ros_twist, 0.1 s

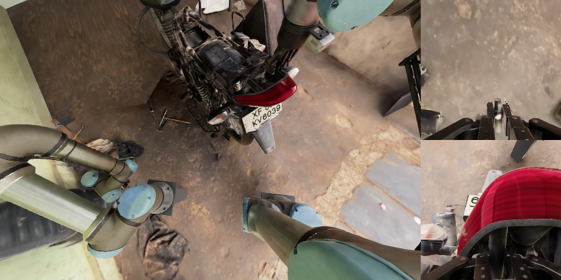R 475 -158 837, 0 -1 -100, -67 74 -1, 20. L 48 660 214, 0 0 -100, -70 -72 0, 14. Camera 77 3 1220, 32 8 -94, 11 -99 -5

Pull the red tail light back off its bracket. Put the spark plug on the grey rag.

right_twist: {linear: {x: 0.000, y: 0.000, z: 0.000}, angular: {x: 0.00, y: 0.00, z: 0.00}}
right_gripper: {position: 0.000}
left_twist: {linear: {x: -0.270, y: -0.039, z: 0.036}, angular: {x: -0.01, y: 0.01, z: 0.54}}
left_gripper: {position: 0.000}
